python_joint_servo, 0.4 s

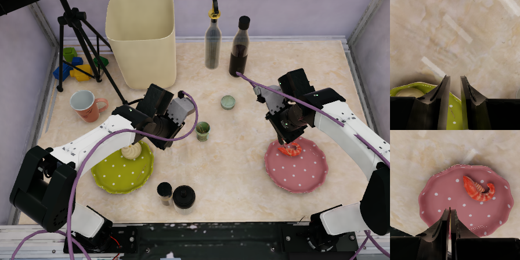R joints 18 81 62 -52 -5 -17, 260 -211 121, 26 19 -95, 59 -80 0, 0. L joints -33 85 56 -32 7 13, 272 118 94, 34 -37 -87, -73 -68 0, 11. Camera -159 30 953, 48 1 -88, -1 -100 -1
right.servo_j([0.321, 1.410, 1.075, -0.906, -0.092, -0.297])
right.gripper.move(0.000)
left.servo_j([-0.568, 1.488, 0.979, -0.552, 0.120, 0.224])
left.gripper.move(0.011)

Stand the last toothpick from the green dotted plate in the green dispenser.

right.servo_j([0.487, 1.359, 1.093, -0.519, -0.319, -0.330])
left.servo_j([-0.501, 1.626, 1.123, -0.964, -0.021, 0.026])
left.gripper.move(0.010)
